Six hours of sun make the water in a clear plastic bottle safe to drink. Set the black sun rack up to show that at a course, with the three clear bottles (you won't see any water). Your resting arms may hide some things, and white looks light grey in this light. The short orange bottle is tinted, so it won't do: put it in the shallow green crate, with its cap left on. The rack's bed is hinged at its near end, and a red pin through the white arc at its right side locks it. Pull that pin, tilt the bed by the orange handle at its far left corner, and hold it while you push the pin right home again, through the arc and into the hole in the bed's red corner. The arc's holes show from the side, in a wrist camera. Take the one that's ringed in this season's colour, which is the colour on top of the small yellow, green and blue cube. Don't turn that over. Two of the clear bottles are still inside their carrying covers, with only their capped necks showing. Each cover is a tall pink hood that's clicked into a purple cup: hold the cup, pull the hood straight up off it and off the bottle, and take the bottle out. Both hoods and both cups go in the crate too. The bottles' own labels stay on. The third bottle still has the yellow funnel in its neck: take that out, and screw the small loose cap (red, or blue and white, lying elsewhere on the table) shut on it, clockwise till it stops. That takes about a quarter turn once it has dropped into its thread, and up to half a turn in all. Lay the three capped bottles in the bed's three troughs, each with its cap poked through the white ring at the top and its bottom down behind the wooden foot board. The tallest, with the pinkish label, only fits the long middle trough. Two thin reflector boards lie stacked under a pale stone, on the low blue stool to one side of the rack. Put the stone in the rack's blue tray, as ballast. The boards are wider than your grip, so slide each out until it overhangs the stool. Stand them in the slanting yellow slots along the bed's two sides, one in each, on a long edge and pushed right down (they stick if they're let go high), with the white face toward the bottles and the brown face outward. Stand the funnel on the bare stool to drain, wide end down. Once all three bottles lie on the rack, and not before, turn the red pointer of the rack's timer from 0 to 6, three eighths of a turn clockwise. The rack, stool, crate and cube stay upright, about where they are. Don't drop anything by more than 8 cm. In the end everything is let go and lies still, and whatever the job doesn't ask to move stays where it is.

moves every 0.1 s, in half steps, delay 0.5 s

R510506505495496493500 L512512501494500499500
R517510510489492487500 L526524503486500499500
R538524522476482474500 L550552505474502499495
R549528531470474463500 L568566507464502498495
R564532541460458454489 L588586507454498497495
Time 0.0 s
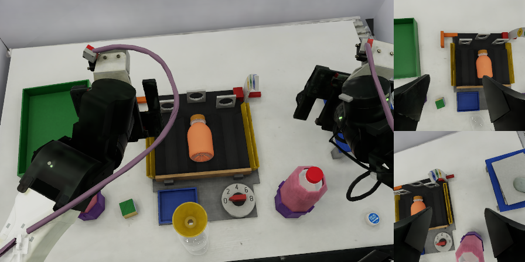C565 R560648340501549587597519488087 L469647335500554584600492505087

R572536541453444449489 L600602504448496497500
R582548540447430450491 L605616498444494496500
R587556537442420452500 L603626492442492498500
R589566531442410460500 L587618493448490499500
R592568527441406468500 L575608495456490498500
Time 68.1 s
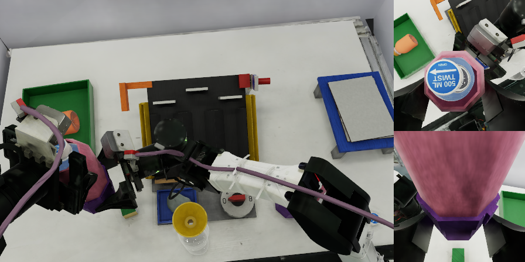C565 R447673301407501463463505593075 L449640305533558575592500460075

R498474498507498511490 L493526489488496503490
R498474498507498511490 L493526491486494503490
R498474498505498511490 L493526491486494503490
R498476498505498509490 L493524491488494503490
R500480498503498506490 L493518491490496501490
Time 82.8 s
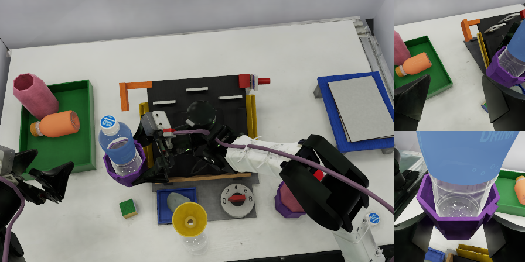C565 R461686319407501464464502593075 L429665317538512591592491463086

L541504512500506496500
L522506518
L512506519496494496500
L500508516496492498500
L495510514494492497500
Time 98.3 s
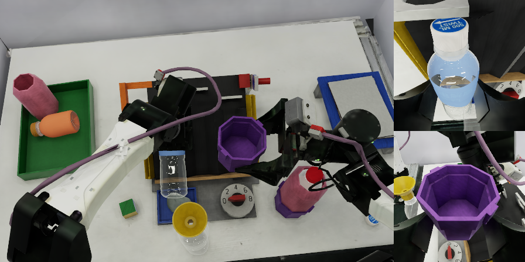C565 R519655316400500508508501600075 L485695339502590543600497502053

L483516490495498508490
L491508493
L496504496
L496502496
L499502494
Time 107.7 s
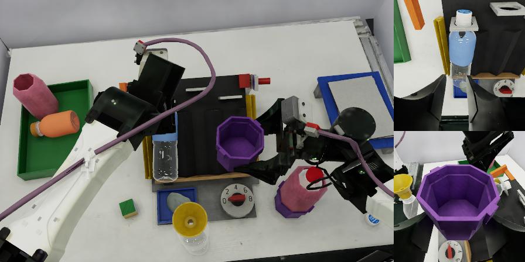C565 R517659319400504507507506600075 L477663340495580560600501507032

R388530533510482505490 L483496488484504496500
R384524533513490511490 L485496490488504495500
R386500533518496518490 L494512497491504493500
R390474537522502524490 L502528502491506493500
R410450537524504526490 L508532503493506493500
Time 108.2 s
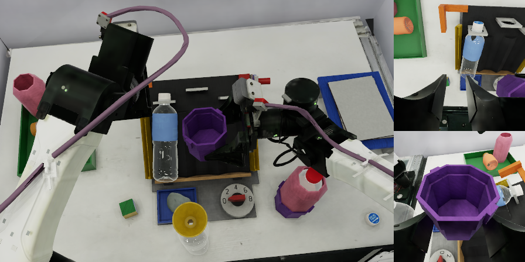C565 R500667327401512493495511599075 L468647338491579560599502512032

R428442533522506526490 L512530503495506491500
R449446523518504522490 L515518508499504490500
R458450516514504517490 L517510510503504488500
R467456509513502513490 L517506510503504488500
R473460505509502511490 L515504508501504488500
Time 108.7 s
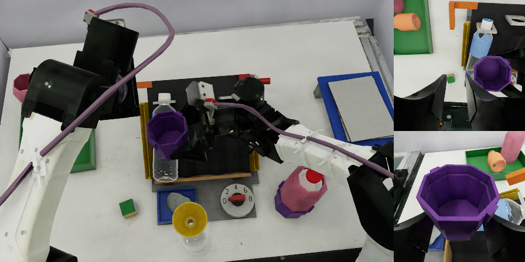C565 R483678332401511488489511599075 L464648337489581557599504513032

R478462502509500511490 L515500510501504488500
R480466502507500509490 L515500508501504488500
R480466500507500509490 L515502508501504490500
R480468500507500509490 L515502508501504490500
R484470500507500509490 L514502505499504492500
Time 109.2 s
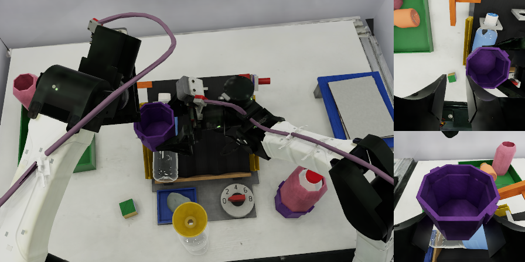C565 R477675336401505491491504599075 L463651336489582556599505512032

R490480501505500507490 L510502503499502494500
R496492502 L506502503
L504500502
hold
hold
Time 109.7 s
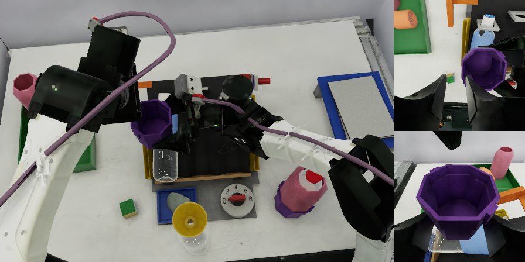C565 R475672336400502491491502600075 L465651337492582557599502511032

hold
L499508506502500502500
L499518510503500506500
L499530510
L498538504
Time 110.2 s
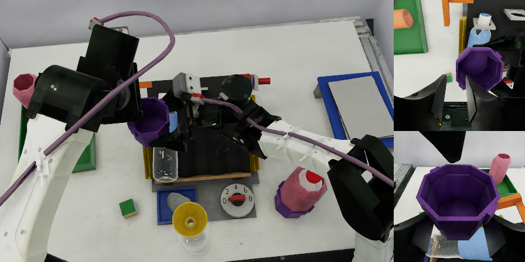C565 R474671336400500491491500600075 L465651337494583556599500510032

L498530500502500504500
L496518500
L496508500508500501500
L496508498506500501500
L496504498
hold
L496500498
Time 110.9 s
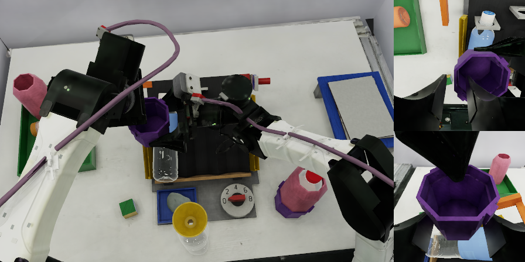C565 R474671336400500491491500600075 L466659339493584554599501510032

L497502494
L495502493
L495500493
L496498496
L496498498
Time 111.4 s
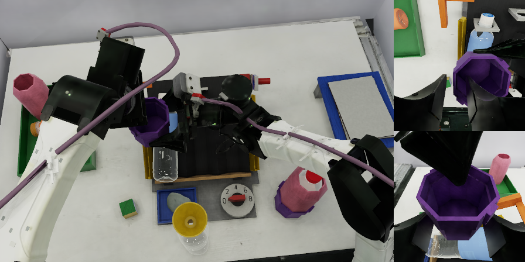C565 R474671336400500491491500600075 L466659339494582556599500510032

hold
hold
hold
hold
L502502500500500500468
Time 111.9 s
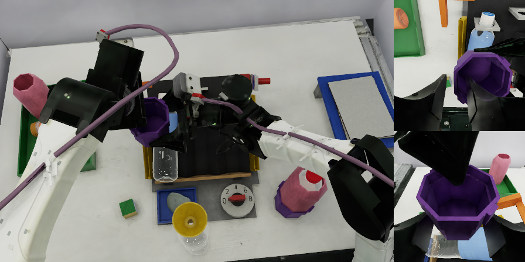C565 R474671336400500491491500600075 L466660338494582557599500510032

L502502500500500500468
L502502500500500500479
L496500500500498502495
L498500500500498502495
L498500500500498500495
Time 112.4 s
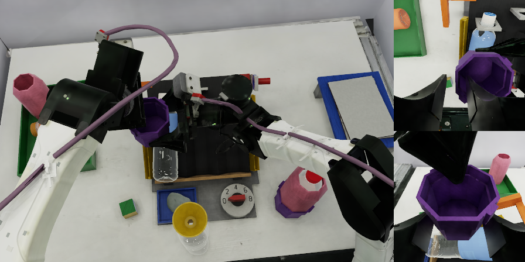C565 R474671336400500491491500600075 L465659338493582557599501511022

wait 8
R502502500500500498514
R502502500500500498512
R502502500498500498512
hold
L504502498
R500496500 L506502499
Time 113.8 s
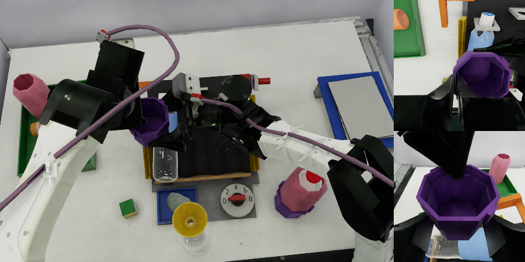C565 R474671336400500491491500600075 L466659338494582557600501510006

R500494500 L506502499
R500494500 L506502499
R500494500 L504502498
R520496500 L504502498
R540498502 L504502498
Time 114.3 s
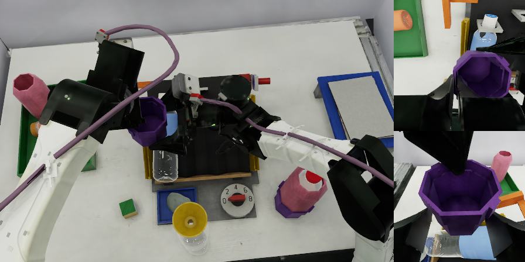C565 R474672336400502491491502600086 L465659339492581558599502511006

R564500502
R582492504
R572474503507498507500 L498490500498500502495
R555460497511496509500 L498478500
R533464491511496509500 L496466500
R525474488509496507500 L496458504
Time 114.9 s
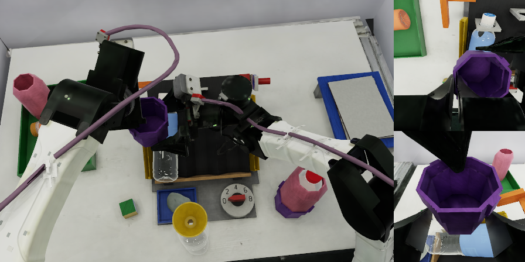C565 R476674336400503491491504600086 L465659338493582557599501510006

R517480490508498505500 L485464505498494500495
R513480493506498505500 L474470501494490501495
R511478495506498505500 L452486499492484499495
R511478495506500505500 L436498496492480499495
R511478495506500505500 L418512498492474499495
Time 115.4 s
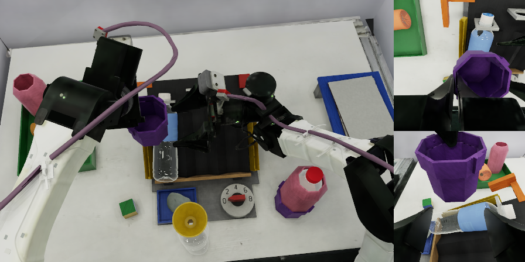C565 R487674338400503492492504600086 L465654338494581558599500510006

R509478495506500505500 L409516503496470500495
R508480497506500505500 L391528501498466500495
R504486496 L379534500500462500495
R502498498 L365540503504458500495
R500504498 L359544508508454501495
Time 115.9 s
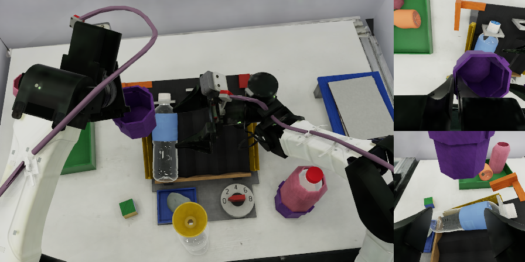C565 R488674338400503491491504600086 L456651339489582556598499521006

R500506500 L354554510510456503495
R500504500 L354560510512456503495
R500504500 L354568510512458505495
R500504500 L354572512511460507495
L364572511513462507495
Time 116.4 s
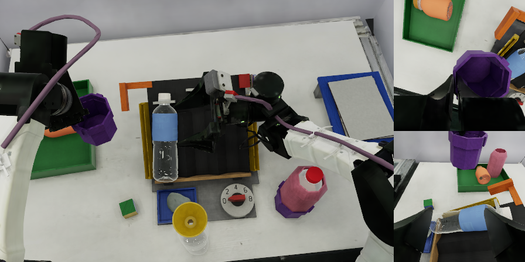C565 R489671337400500491491500600086 L433659336476585546590502544006

L372576511513466509495
L398576516513474509495
L418574518511480507495
L445560523509488507495
L461546524507494507495
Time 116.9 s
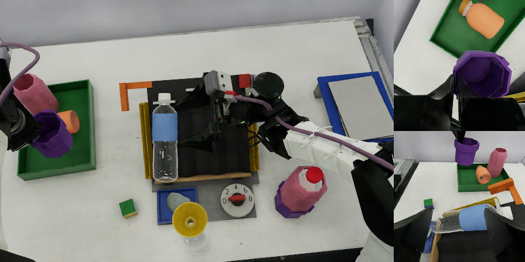C565 R489671337400501491491500600086 L405675333463586535572502570006

L475532526507498507495
L482524522505498507495
L486518517
L487514513
L489514511
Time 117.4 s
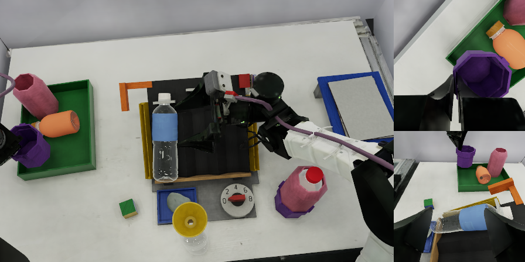C565 R489671337400501491491500600086 L389689330457584532560501580006

L489514509
L489514507
L491514505
L491512505
L494508501
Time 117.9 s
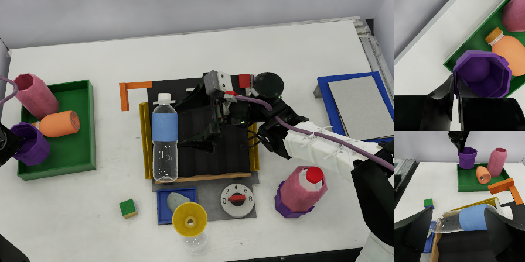C565 R489671337400501491491500600086 L388691332455583534559499580006

L494502501
hold
hold
hold
hold
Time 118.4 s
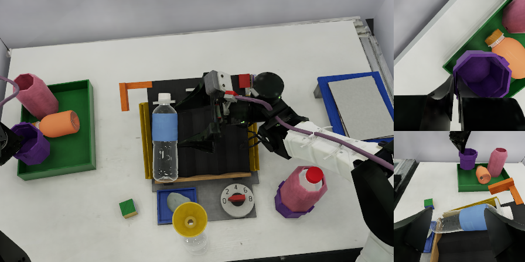C565 R489671337400501491491500600086 L387693333455583534559499581006

hold
L502504498
L504510500
L504512498
L504516500
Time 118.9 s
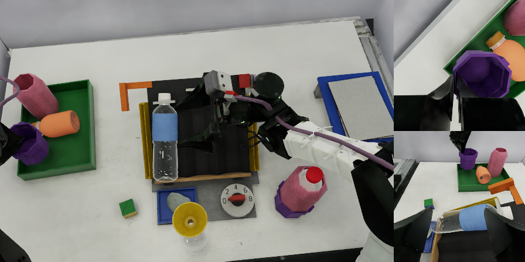C565 R489671337400501491491500600086 L386693333454582534559500581006

L504516500
L504516502
L504516502500502498495
L504518504
L506516505
L506518503
L508518503
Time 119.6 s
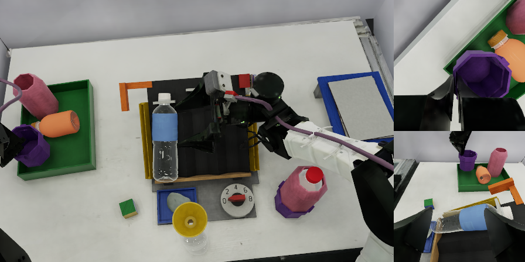C565 R489671337400501491491500600086 L387696333454582533559500581006

L508516505
L508518505
L508518505
L508518505
L506518505
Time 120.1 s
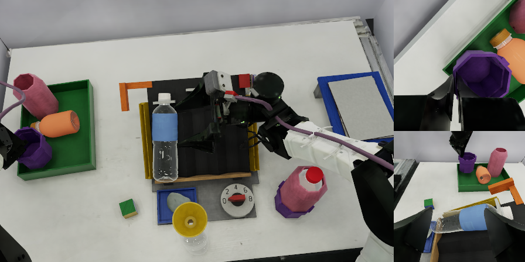C565 R489671337400501491491500600086 L387699333454583533559501581006

L506518505
L504516504
L506516503
L504516504
L506512505
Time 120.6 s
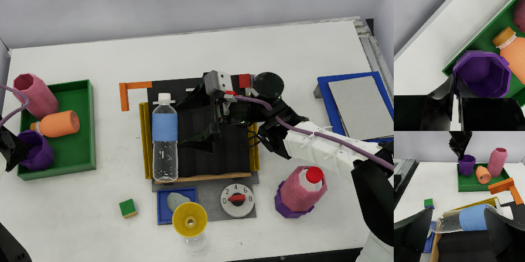C565 R489671337400501491491500600086 L387702332454583532559501581005

L506508505
L506504505
L506502505
L506502503
L506502503
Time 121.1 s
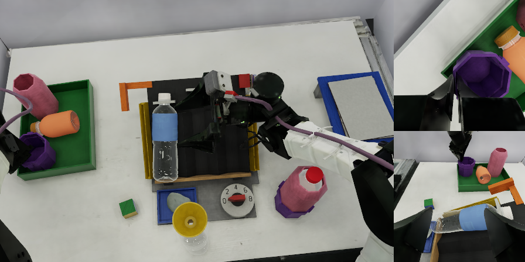C565 R489671337400501491491500600086 L387705332454583533559501581005

L506502503
L506502503
L504502502
hold
R509490509502502500500 L502500500500500498517
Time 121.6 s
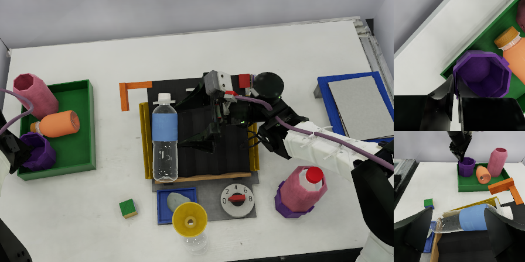C565 R489671337400501491491501600086 L387705332454582533559500581006

R518478518502504500500 L502500500500500498517
R543462534504510500500 L502500500500500498516
R562444546508514501500
R592438563508524503500
R612432569510532505500
R629436575514538505500 L500478500
R637450576514544505500 L500454502
R641466574512548505500 L508432501500502500500
R642474572510552503500 L514410503502504502500
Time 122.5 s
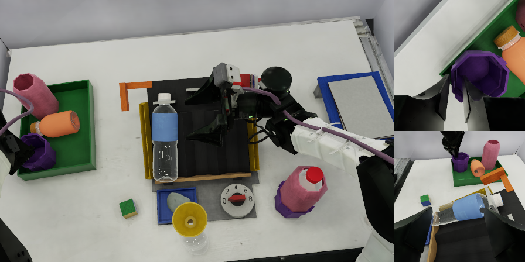C565 R495672344400503498498505600086 L387706332454583533559500581021

R638480564512552503500 L552402499502516502500
R633478559512554503500 L593396497500528502500
R610478545514546501500 L635394495502542502500
R589476537514540501500 L655396493504548502500
R562472524514530499500 L664410488504550500540
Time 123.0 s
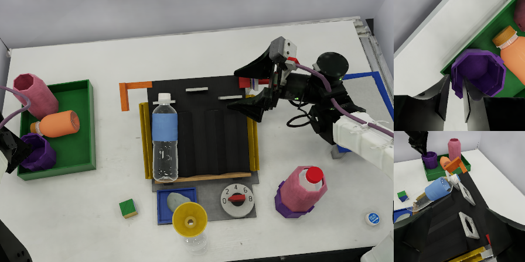C565 R522667360403502525525504597086 L387702333455583532559500581021

R547468517516522500500 L665420482504550498540
R533464511516516500500 L665428480504550498540
R525462511516512500500 L665430478506550497528
R515462508516510500500 L665430476510552497523
R510460505516506500500 L663430474513552495512
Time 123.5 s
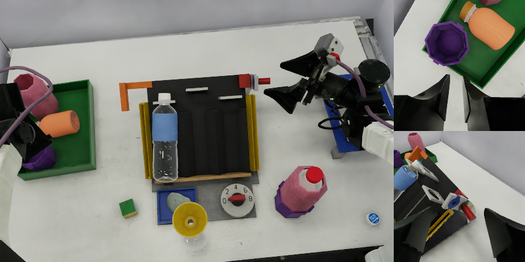C565 R545672369415505552552506585086 L408688334463583542574499567027

R506460503516504500500 L662432472517552496500
R504460500518504500500 L661432474519550496500
R504460500518504500500 L664436472519550496500
R504460500518504500500 L663438474520550496500
R504460502516502500500 L660440470520550496500
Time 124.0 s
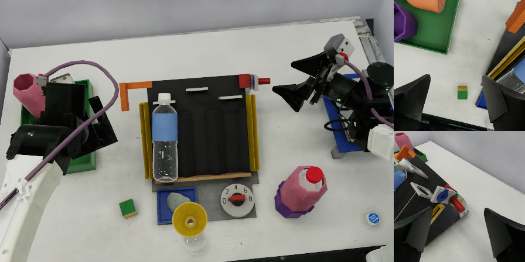C565 R550673371419505558559506581086 L442679332482582554593497536086

R502472502512502499500 L658446469522550496500
R502488502 L660454468524548496500
R502498504 L662458466526548497500
L661462462529546495500
L659464459529544495500
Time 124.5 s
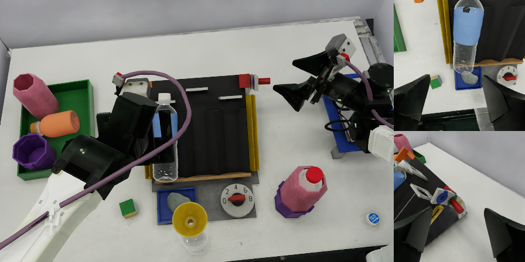C565 R551670371420503560560503580086 L476671326507578562600492498086

L649478456531542495500
L645490452531540495500
L640502450531536493500
L636510449531532493500
L616518461529526493500
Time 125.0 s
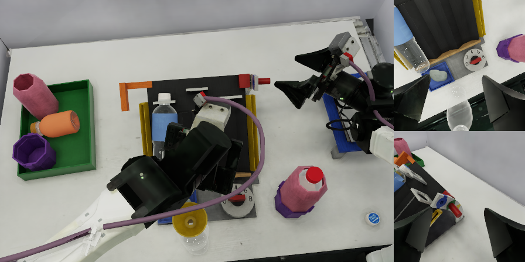C565 R551667371420501560560500580086 L509669314531573561593491463086

L599524476527520495500
L571512497521510494500
L555500511519506492500
L538490520515502491500
L528484521515500491500
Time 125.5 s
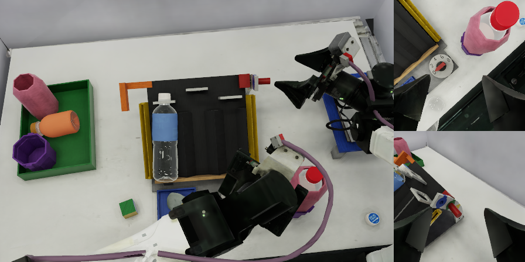C565 R551667371420501560560500580086 L537673300549566557578495438086

L519480516513500493500
L513478513511500495500
L509480511510500497500
L507480511510500497500
L507480511510500497500
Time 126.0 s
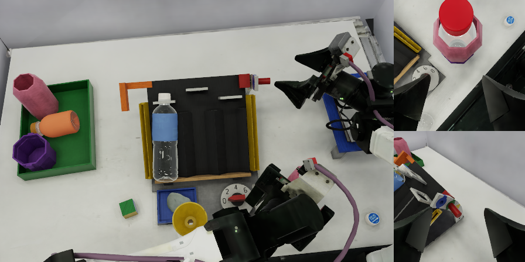C565 R551667371420500560560500580086 L548680297554562556573498432086

L507480511508498497500
L505482509508498499500
L503486506
L506486503
L506486501
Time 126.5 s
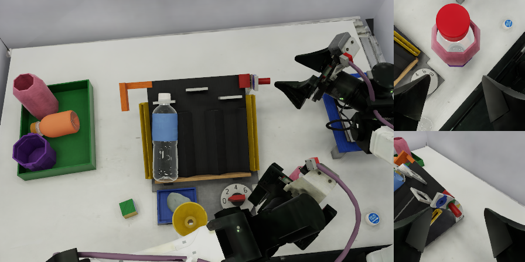C565 R551668371420501560560500580086 L549680298555561557573498432086

L506490499
L502496498
hold
hold
hold
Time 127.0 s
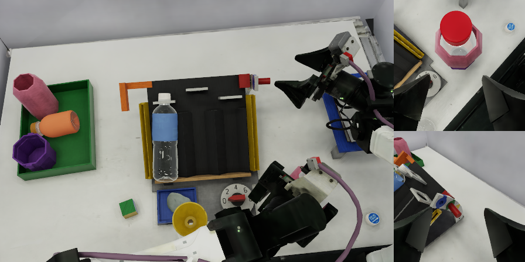C565 R551667371420501560560500580086 L550678299555558560574500432086

L507510509498502500500
L516516518498504500500
L527526527498506500500
L537530534498508500500
L536530540498506498500
L536526544500504496500
L530520537500504496500
L527512531501504494500
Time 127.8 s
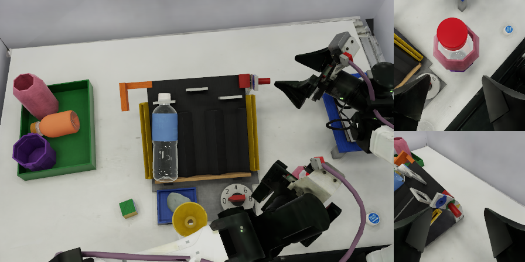C565 R551668371420501560560500580086 L552680300555558560573501431086

L522506524499504494500
L516502522499502494500
L510498517
L507496513
L503496510
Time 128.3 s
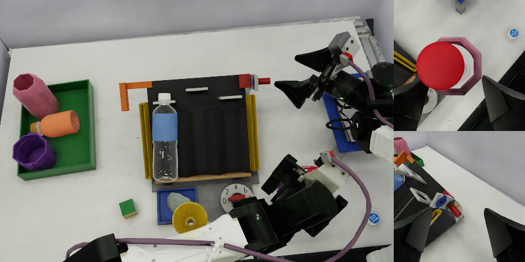C565 R551668371420501560560500580086 L558687306555559559572502430086

L501496510
L499498510
L499500508
L499500508
L500500504
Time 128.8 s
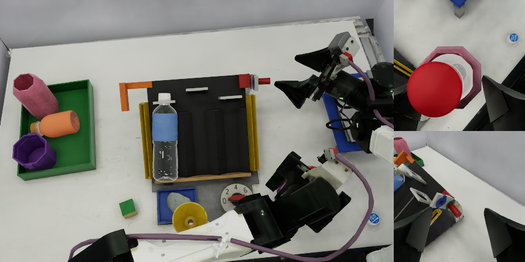C565 R551668371420501560560500580086 L560687307556558559572501430086

hold
hold
hold
L500500500500500500460
L500500500500500502460
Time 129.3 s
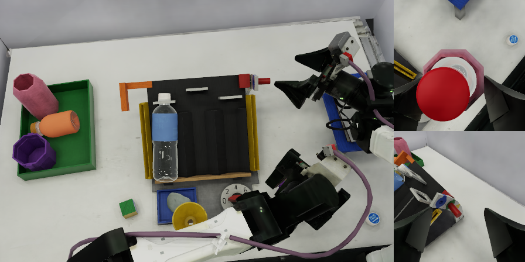C565 R551668371420501560560500580086 L560687308557558558572500430086

L500500500500500502460
L500502500500500500460
L498502500500500500460
L498502500500500502460
hold
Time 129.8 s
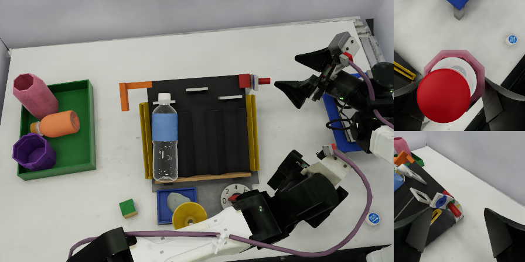C565 R551668371420501560560500580086 L560687308558558558571499430076

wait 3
L494484497
L492466497
L492446497
L494428497
L480416500
L466412503
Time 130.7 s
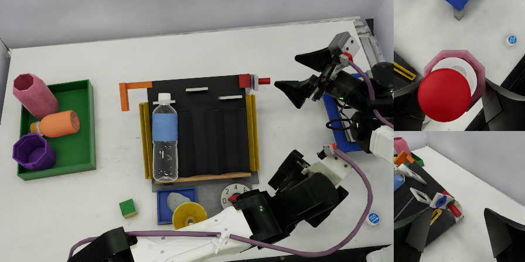C565 R551668371420501560560500580086 L561687309558558558571499430075

L431426509498498504490
L404428515
R490508481498492496500 L381422520
R477516464499482494500 L367426519502496496490
R466528434501468488500 L351442519505496494490
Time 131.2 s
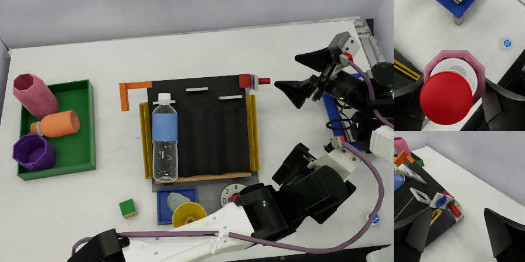C565 R551668371420501560560500580086 L561679309557558558571500429075

R455534405504456484500 L345454523505496494490
R443550368506442482500 L343468521509498493490
R430558338506430482500 L349466521513498487490
R415566323508422485500 L376474510517500486490
R411572318507418489500 L405476505520502482490
